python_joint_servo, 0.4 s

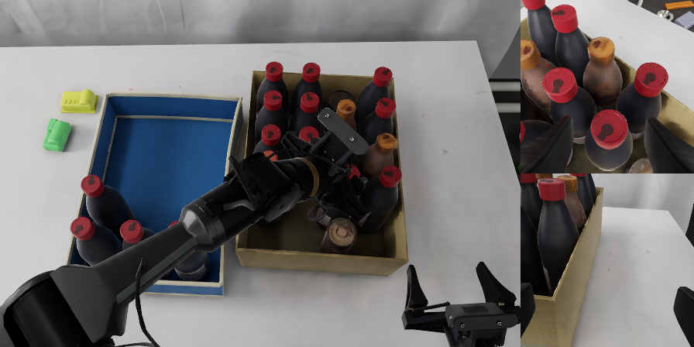R joints 4 2 1 -5 19 4, 180 -294 166, 97 2 -26, 2 -100 2, 100. L joints -51 110 -96 -4 33 3, 328 -145 229, 44 -59 -67, -80 -60 0, 53. Camera -3 0 865, 46 -2 -89, -2 -100 1
right.servo_j([0.067, 0.030, 0.011, -0.092, 0.337, 0.077])
right.gripper.move(0.100)
left.servo_j([-0.890, 1.921, -1.673, -0.072, 0.570, 0.049])
left.gripper.move(0.053)

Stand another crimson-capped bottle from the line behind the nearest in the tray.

left.servo_j([-0.892, 1.925, -1.671, -0.066, 0.579, 0.050])
left.gripper.move(0.054)
